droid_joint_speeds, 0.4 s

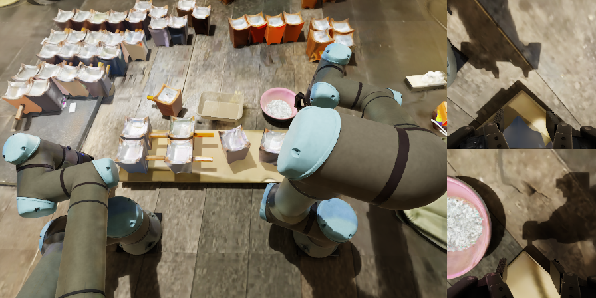R joints 71 -96 128 -120 -89 -153, 405 -301 116, -2 2 -100, -71 -70 0, 56. L joints 107 -139 152 -113 -107 62, 174 416 121, 23 -23 -95, 71 71 0, 55. Camera -185 -5 937, 49 2 -87, 2 -100 -1

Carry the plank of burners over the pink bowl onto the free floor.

[0.00, 0.04, 0.04, -0.08, 0.00, 0.01, 0.37, -0.02, 0.05, 0.08, -0.14, 0.00, -0.02, 0.37]
